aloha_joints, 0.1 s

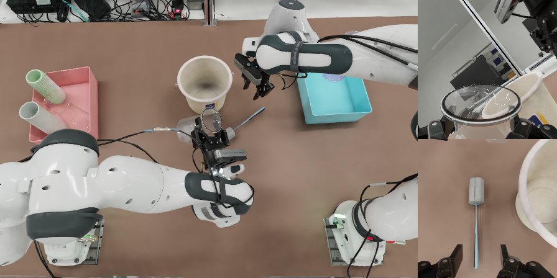R joints 14 15 21 -115 12 126 -98, 454 -153 193, -18 19 -96, 81 58 -4, 52. L joints -81 38 -7 -111 89 77 -112, 321 13 229, 98 20 10, 22 -77 -60, 70. Camera -62 -14 1057, 35 2 -94, 0 -100 -2
[-1.413, 0.658, -0.117, -1.942, 1.551, 1.350, -1.948, 0.81, 0.236, 0.256, 0.368, -2.001, 0.217, 2.198, -1.714, 0.61]

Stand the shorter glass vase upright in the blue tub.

[-1.381, 0.607, -0.124, -1.974, 1.548, 1.415, -1.855, 0.34, 0.206, 0.225, 0.398, -1.943, 0.339, 2.081, -1.748, 0.61]
